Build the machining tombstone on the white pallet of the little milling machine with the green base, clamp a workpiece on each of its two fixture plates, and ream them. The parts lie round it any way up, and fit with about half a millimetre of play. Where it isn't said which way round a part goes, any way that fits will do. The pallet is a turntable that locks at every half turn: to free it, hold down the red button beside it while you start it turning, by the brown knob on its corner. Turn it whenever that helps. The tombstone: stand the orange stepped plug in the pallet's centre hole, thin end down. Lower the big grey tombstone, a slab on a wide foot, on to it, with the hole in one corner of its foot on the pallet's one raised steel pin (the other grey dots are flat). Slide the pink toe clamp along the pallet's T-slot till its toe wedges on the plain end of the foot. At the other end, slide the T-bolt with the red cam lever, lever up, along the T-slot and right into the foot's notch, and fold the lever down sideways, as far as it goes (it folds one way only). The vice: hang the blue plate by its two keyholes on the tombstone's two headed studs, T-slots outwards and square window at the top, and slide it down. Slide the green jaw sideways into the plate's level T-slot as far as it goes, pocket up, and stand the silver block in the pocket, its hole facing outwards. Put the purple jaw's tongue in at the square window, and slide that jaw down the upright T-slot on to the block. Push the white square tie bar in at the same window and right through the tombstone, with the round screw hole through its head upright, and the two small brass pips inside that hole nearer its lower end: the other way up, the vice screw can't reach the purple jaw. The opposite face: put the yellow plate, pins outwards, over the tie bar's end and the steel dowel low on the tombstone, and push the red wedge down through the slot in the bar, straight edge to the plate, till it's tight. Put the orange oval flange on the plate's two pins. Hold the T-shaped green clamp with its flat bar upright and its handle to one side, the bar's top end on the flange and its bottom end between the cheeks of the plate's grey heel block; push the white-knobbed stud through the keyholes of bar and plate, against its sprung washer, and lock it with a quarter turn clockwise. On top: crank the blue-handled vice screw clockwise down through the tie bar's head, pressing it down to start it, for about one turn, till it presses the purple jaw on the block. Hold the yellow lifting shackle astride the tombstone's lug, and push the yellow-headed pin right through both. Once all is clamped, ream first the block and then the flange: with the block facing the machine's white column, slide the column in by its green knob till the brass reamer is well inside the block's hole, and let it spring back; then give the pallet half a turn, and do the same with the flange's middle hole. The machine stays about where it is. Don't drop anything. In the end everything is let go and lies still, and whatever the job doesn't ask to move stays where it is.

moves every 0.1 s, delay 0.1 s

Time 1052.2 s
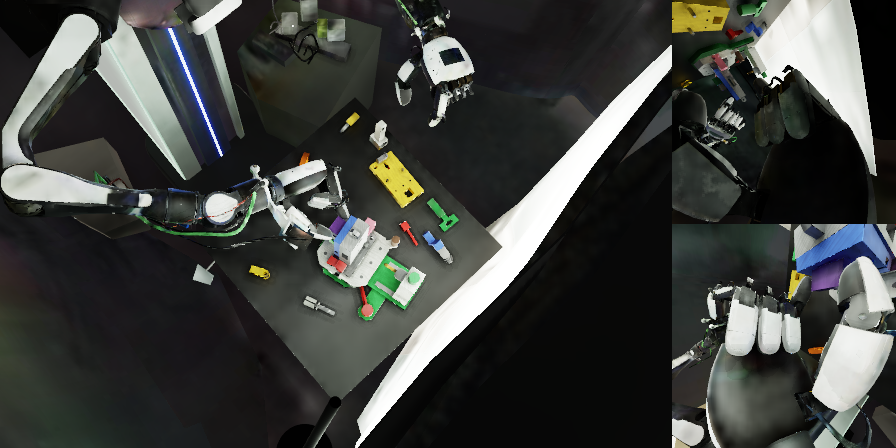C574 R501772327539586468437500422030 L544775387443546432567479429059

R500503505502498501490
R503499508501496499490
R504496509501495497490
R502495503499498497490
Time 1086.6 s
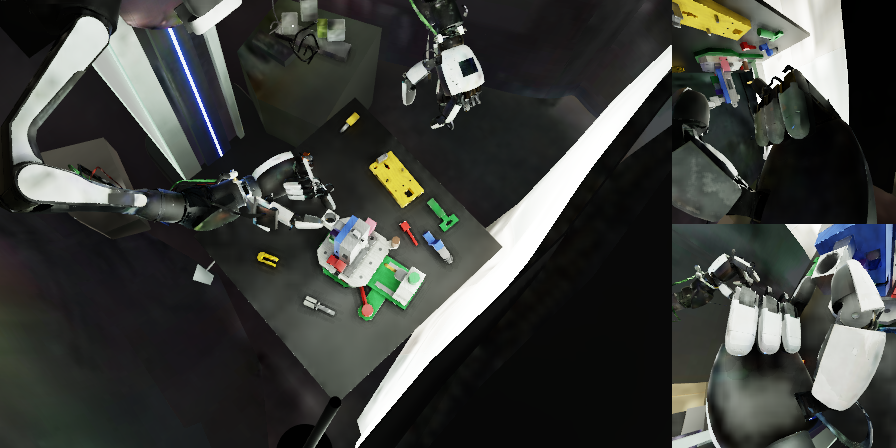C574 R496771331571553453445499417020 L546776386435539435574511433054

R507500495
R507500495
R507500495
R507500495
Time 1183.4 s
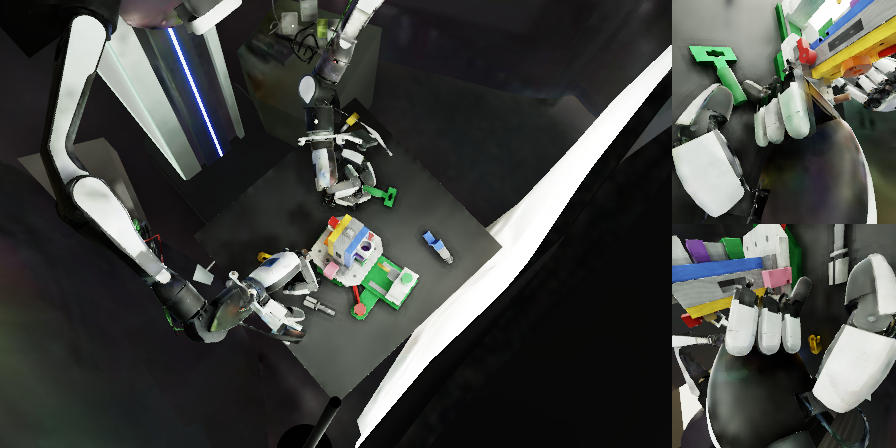C574 R487800295523597488457499410043 L519808355559579482471499404013

L499502501501500501491
L499502501501500501491
L499502501
L499503501
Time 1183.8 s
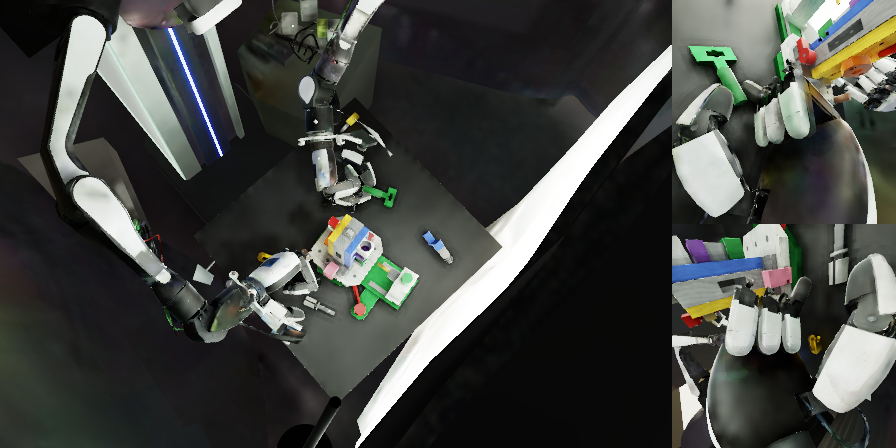C574 R487800295523597488457499410043 L519808355559579482471499404013

L499502501
L499502501
L499502501
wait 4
L499497498497495506491
L499493496494490512491
L498490495492487514491
L498487494491487513491
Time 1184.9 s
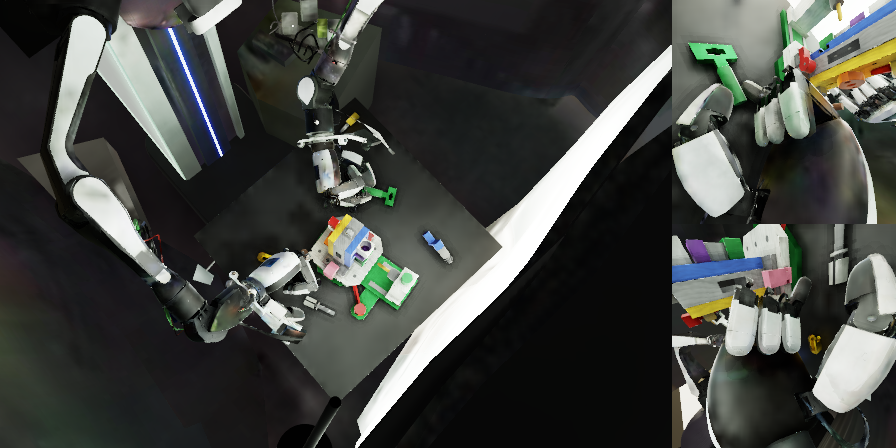C574 R487800295523597488457499410043 L519808355551584484481493402012

L498485493491487513492
L499484493491487513492
L500485493491487512492
L501485494491487512492
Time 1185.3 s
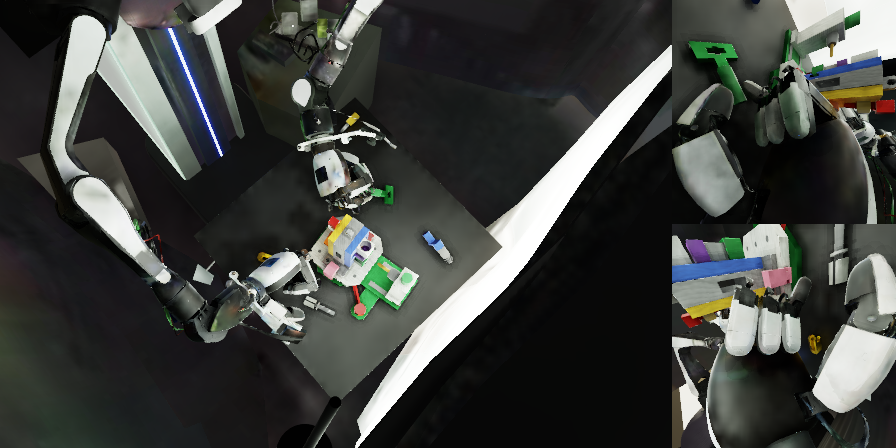C574 R487800295523597488457499410043 L519805354535592484502482402012

L502485494490487512492
L503485494490487512492
L505486495491487511492
L505486495491487511492
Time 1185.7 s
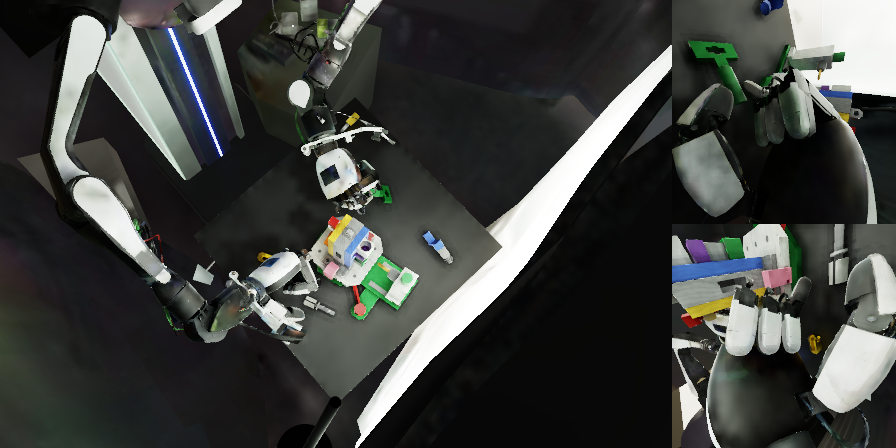C574 R487800295523597488457499410043 L518802352517596478526474407012

L506487496491487511492
L506487497492486512492
L508488498492486512492
L508488497491486511492
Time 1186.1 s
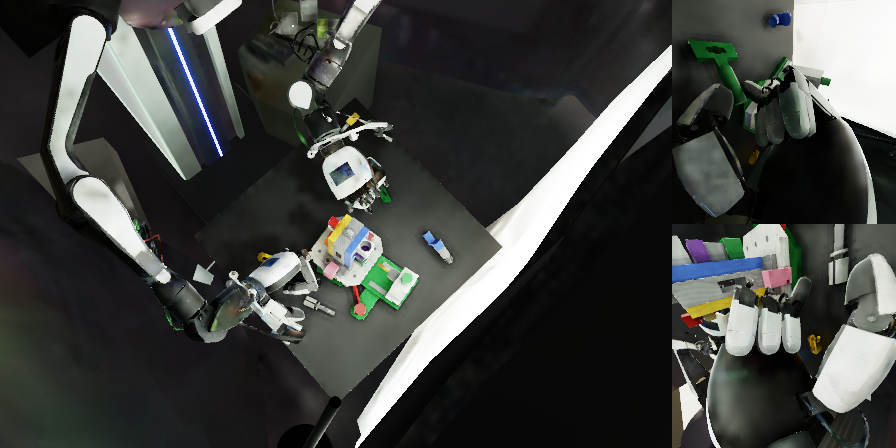C574 R487800295523597488457499410043 L518800351504596471545473415012

L510489498492486511492
L510490499492486511492
L510490500492486511492
L511490500492486511492
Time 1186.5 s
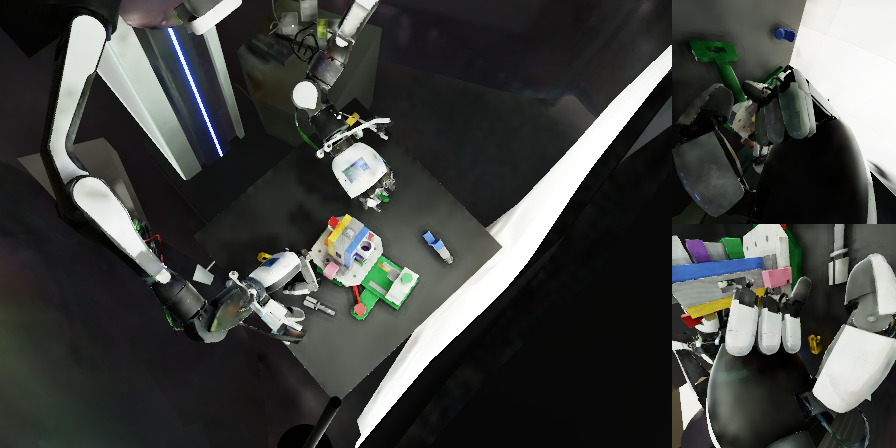C574 R487800295523597488457499410042 L519798351490591460567477429012

L512491501492486511492
L512492501492486511492
L513493502492486511492
L513494502493486511492
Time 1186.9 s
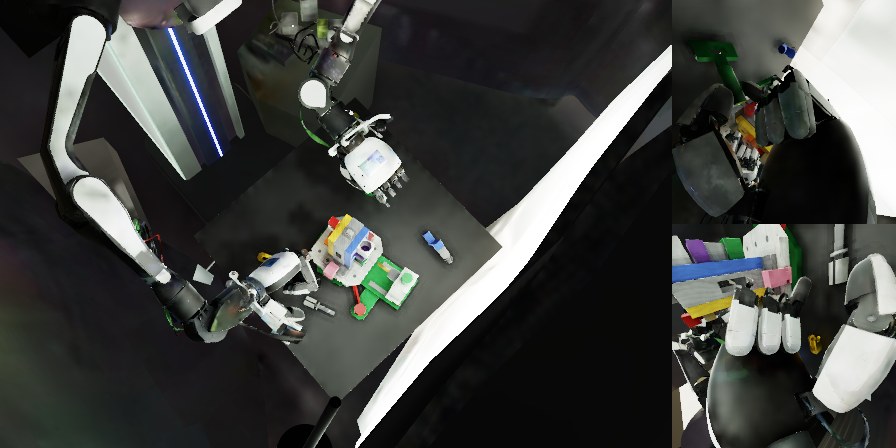C574 R487800295523597488457499410042 L520797351481584450580484442012

L513494503493486511492
L513495503492486511492
L513496504493486511492
L513496504493486511492
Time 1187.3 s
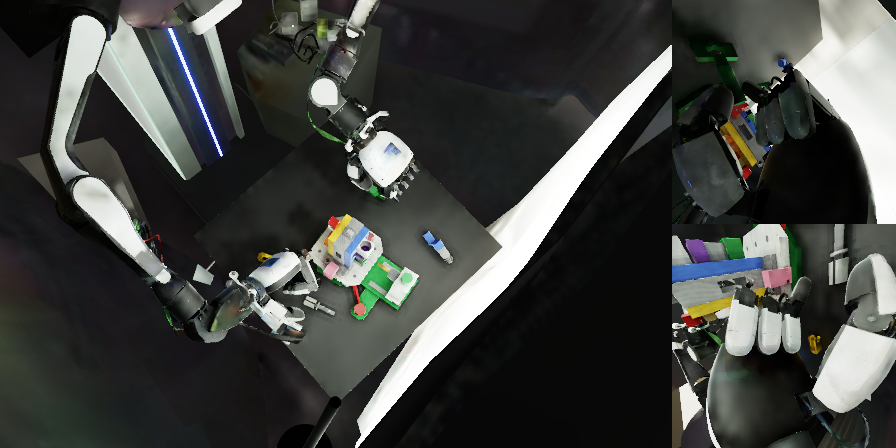C574 R487800295523597488457499410042 L522797352474574438591497459012

L511496503496491505492
L510495502499496499492
L507495500
L506495500
